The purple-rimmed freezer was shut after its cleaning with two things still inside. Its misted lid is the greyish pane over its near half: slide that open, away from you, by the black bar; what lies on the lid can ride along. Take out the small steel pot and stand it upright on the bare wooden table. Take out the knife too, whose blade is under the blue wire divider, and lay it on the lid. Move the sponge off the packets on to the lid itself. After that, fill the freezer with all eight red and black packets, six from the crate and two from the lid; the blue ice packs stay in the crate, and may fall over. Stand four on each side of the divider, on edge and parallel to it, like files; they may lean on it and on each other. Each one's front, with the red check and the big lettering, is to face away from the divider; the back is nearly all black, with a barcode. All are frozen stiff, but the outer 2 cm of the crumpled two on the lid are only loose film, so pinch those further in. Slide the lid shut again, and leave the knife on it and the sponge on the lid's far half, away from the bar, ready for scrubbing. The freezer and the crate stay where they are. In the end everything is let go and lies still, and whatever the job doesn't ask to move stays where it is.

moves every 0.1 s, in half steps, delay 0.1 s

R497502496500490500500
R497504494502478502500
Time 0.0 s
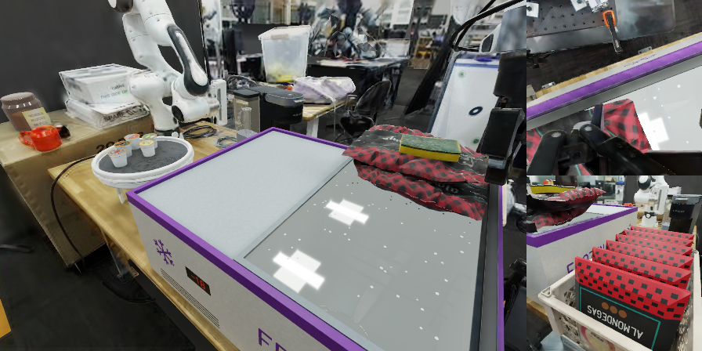C530 R595548333508598483414498449088e686457277

R494508491502462502500
R494510491505452503500
R492512491505446503500
R490514492505442505500
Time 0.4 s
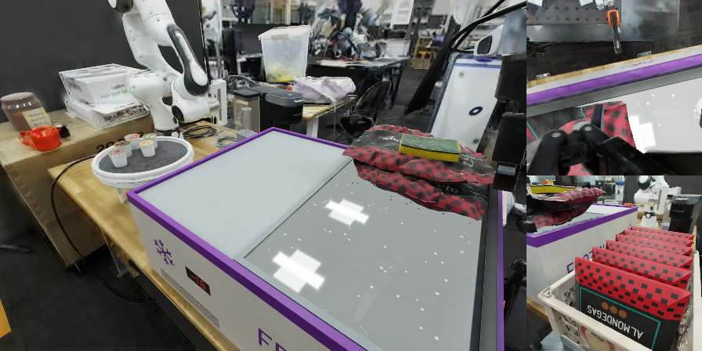C530 R594549330510598485426497433088e687457278

R491514494505442505500
R491514494505442505500
R491514494505440505492
R491512494503440507492
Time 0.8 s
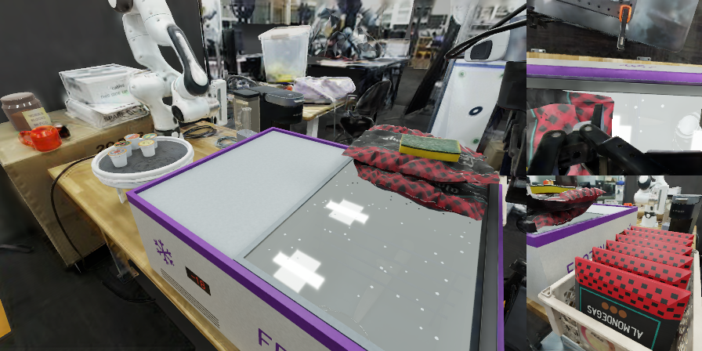C530 R593551328511599490448497415085e689457280

R491512494503440507491
R491512496501442508500
R491512496501442508494
R491510496501440508500
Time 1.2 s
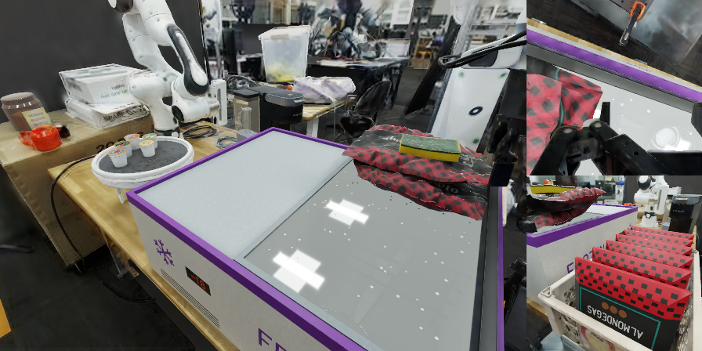C530 R591553325510599493475496403076e690457282

R491510496501440508493
R491510496501440508500
R491510494501442508494
R491510494501442508500
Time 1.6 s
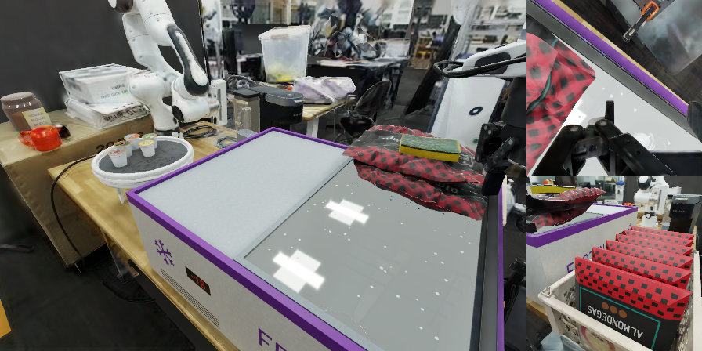C530 R589555323509599495504495400069e692457284

R491510494501440508493
R491510494502440510500
R491508494502440510494
R491508494502440510500
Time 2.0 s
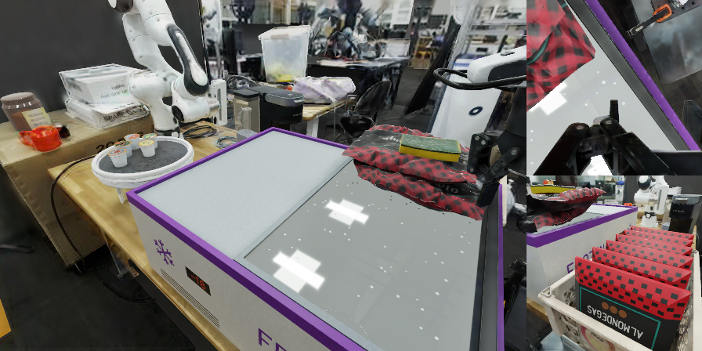C530 R588556320507600497533495406062e693457286

R493508493502442510493
R493508493502442510500
R493506493502440510494
R491506494502440510500
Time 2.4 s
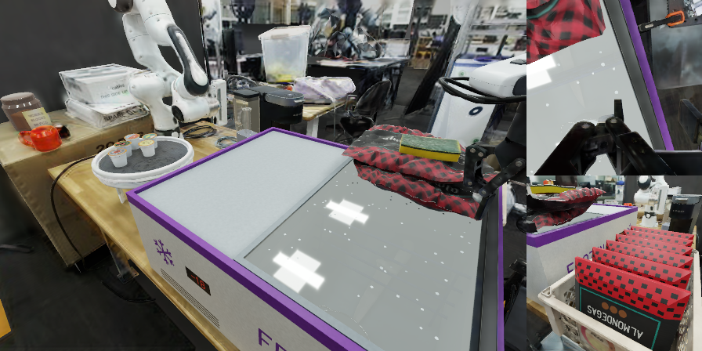C530 R586558318504600499559496419055e694457289

R493528495502450510495
R494544499501460508500
R498550500501470508500
R499550504501480504500
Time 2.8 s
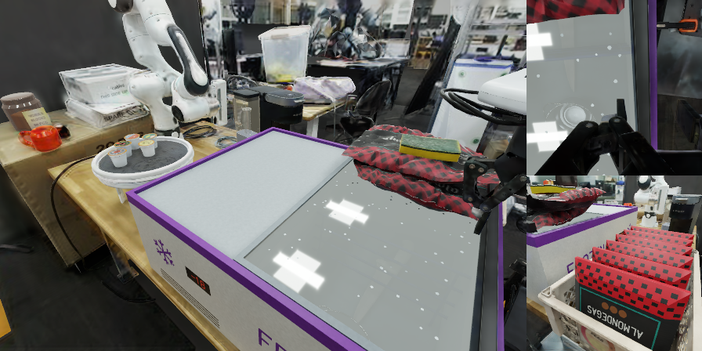C530 R585563316501600499575499434051e695457291

R497544507501488504500
R496538509502492502500
R494532509502494502500
R494526509
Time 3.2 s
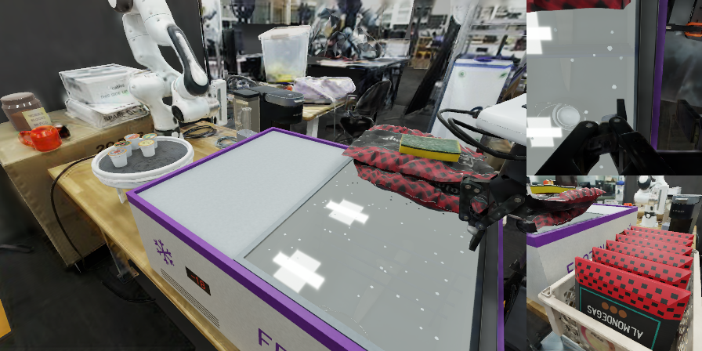C530 R586569316501600500577499436051e693456292

R493518507
R493518507
R493518507
R495520507
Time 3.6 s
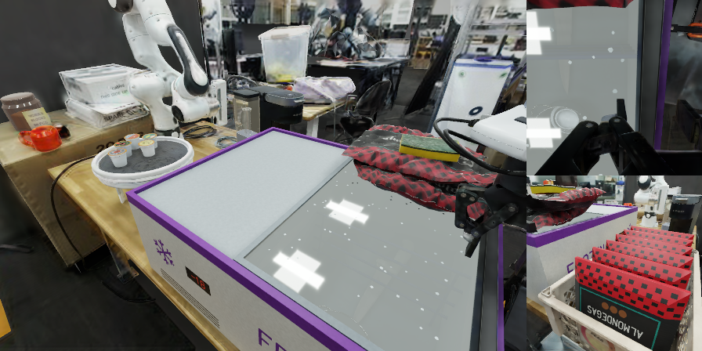C530 R586572316501600500577499437051e691455293

R495516507
R495512507
R495506507
R493502507
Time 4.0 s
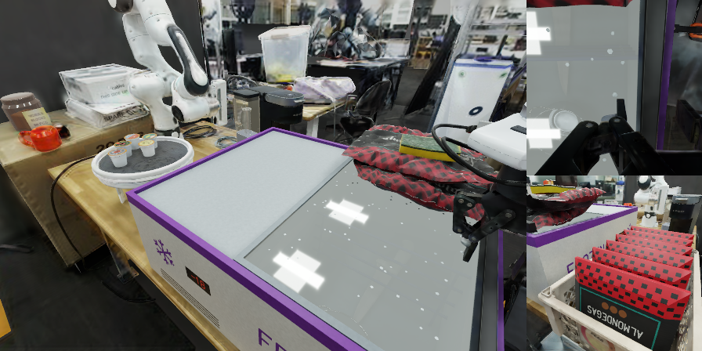C530 R586574316501600500577499437051e690455293

R493500507
R493500507500496502460
R495502507500498502460
R497502505500498502460
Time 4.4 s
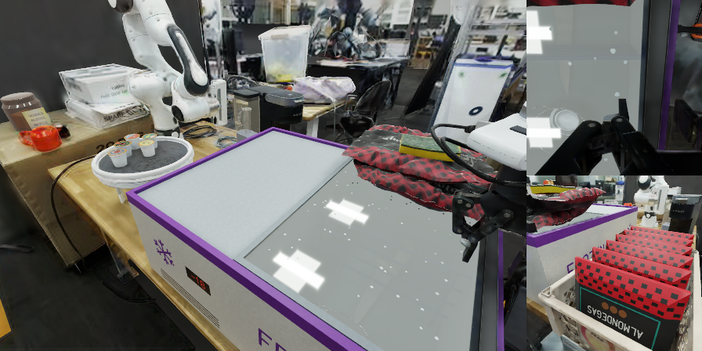C530 R585574316500600500578500437037e690455293

R499502504500498500463
R502502500500500500473
R502502502500500500483
R502502502500500500483
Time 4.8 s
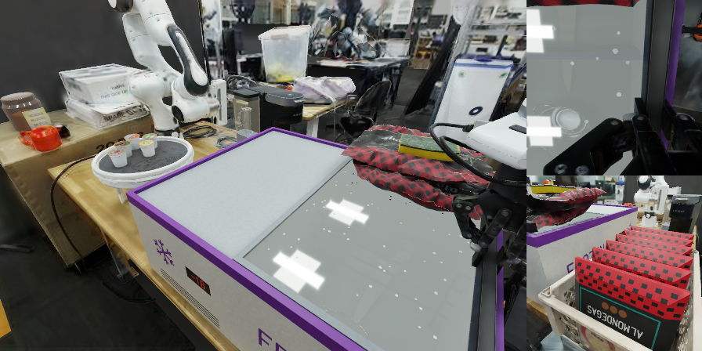C530 R585574317500600500578500438017e689454294

R502502502500500500483
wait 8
R479502520
R454502539
R452502539
R433502555
R417502568
R406502576
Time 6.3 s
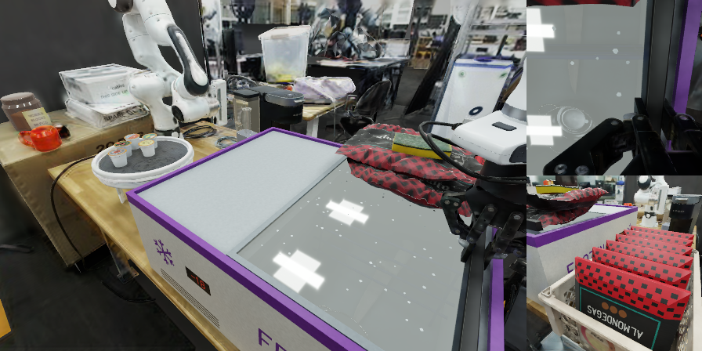C530 R580574320500600500579500438017e683453296

R396502585
R391502590
R391502590
R389502590
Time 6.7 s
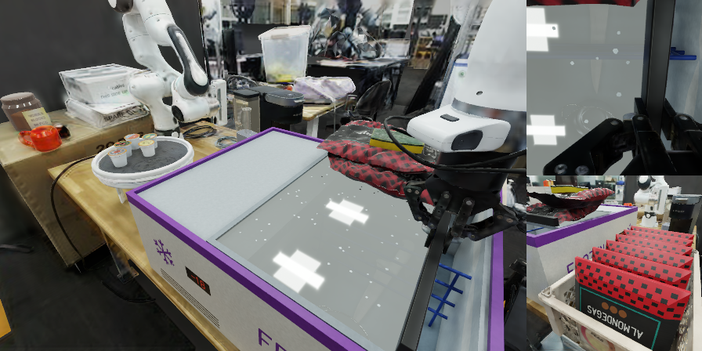C530 R570574329500600500579500438017e671452299

R389502590
R390502588
R390502588
R392504587
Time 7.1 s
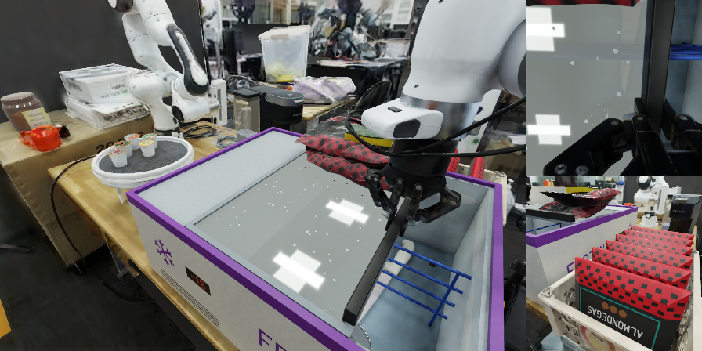C530 R558574338499600500579500438017e658452304

R394504585
R392504585
R392504587
R394504585
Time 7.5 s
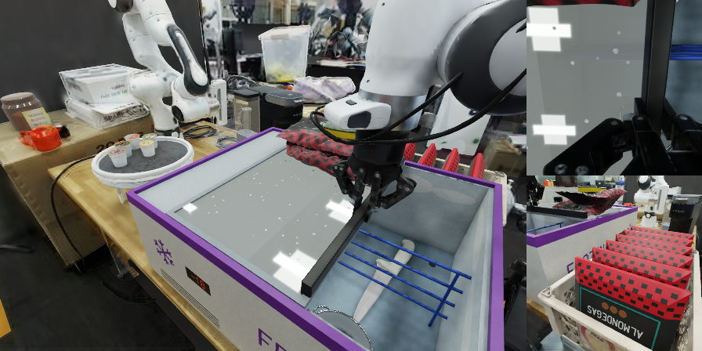C530 R546574347499600500579501438017e647455308

R392504585
R396504585
R402504577
R411504569
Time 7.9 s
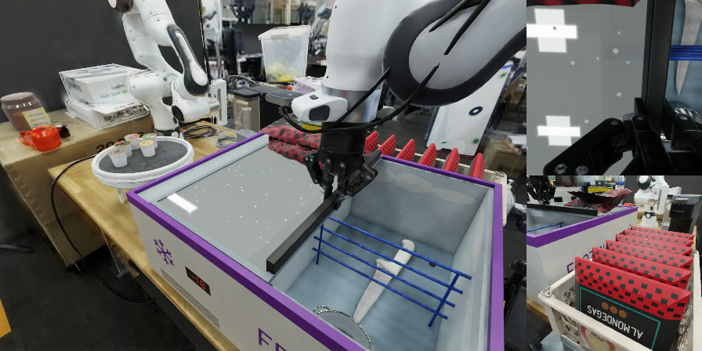C530 R535574357499600501579501438017e637459313

R422504561
R433504553
R445504543
R452506537
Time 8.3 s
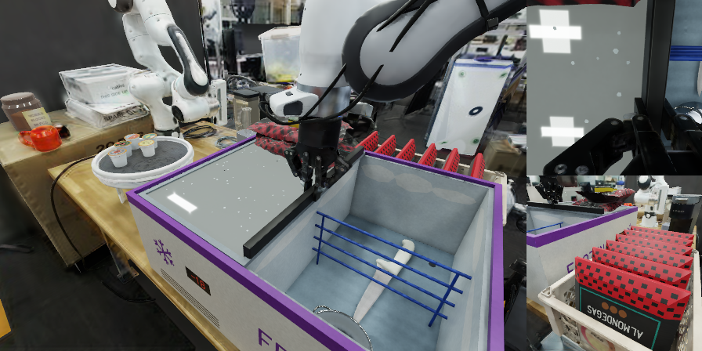C530 R528574363500600501579501438017e630462316

R457506532
R461506530
R463506529
R459506532
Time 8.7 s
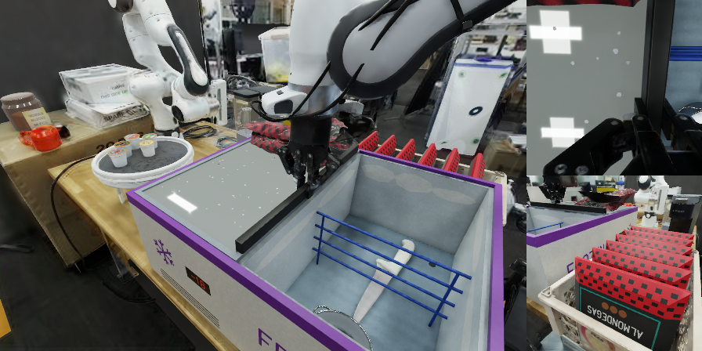C530 R526574364501600501579500438017e627464317

R454506535
R452506537
R452506537
R450506538
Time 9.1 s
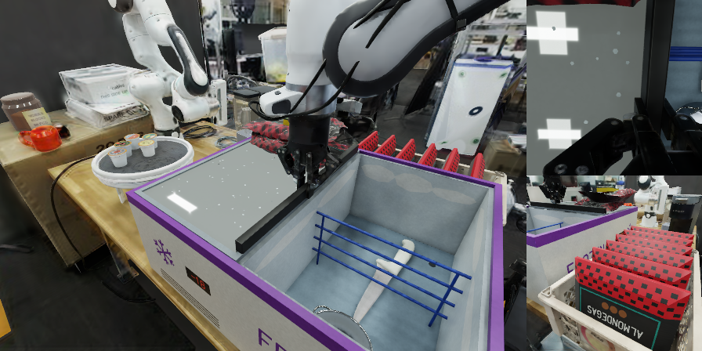C530 R526573364502600500579498438018e627465318

R450506538499502506490
R450506538499502506490
R450506538499502506490
R450506538499502506490
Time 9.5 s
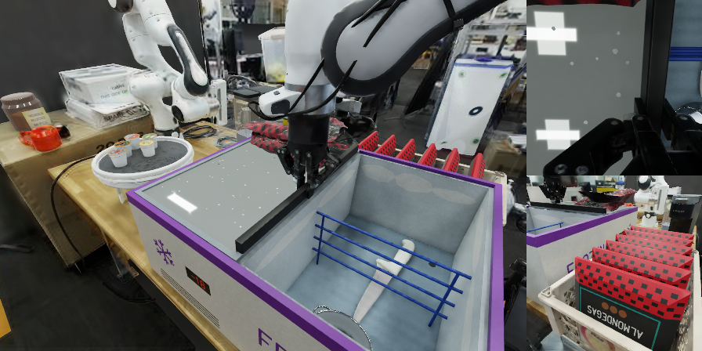C530 R526573364503600500579497438018e626465318

R450506538500502508490
R450506538501502508490
R450506538501502508490
R464504527501502508514
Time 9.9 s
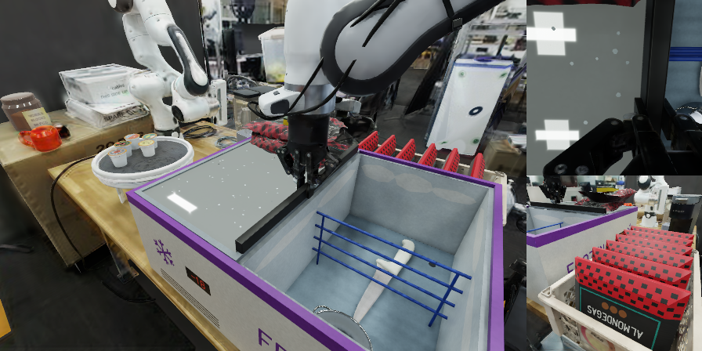C530 R526573364503600500579497438018e626465318

R481502516501502508500
R489502508501502508528
R505500495499502504519
R500500500500500500511
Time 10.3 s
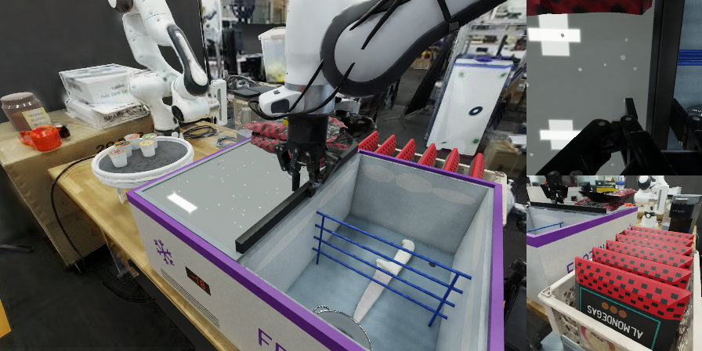C530 R526574367502600501578499438044e626465318

R500500500
hold
R499500496
R497500493
